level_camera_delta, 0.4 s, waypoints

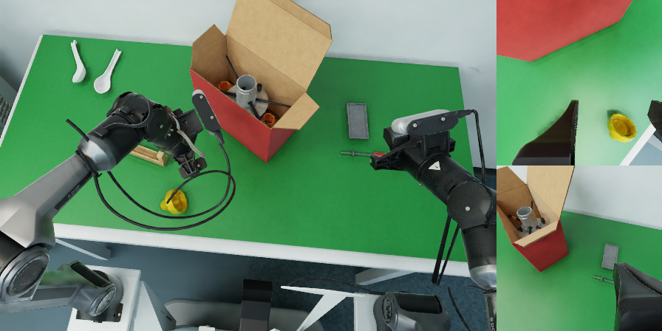R 265 607 308, -21 57 79, 97 0 26, 0. L -112 704 324, 22 95 21, 43 10 -90, 80. Camera 861, 0 93 38, 100 0 0

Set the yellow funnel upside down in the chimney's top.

R500500500 L464550449483515521500
